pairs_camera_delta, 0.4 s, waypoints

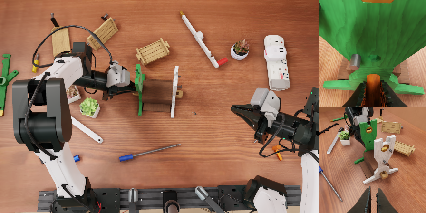R 192 8 669, -78 -32 53, 50 -83 24, 6. L -88 -61 874, 87 16 46, -3 96 -28, 12. Camera 880, -1 -30 -95

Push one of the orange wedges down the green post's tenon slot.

R: rotation rx=-0.1 ry=-0.1 rz=+0.0 grip=-1 | L: position x=-7 y=+22 z=+23 rotation rx=-2.9 ry=-4.9 rz=+2.5 grip=-12
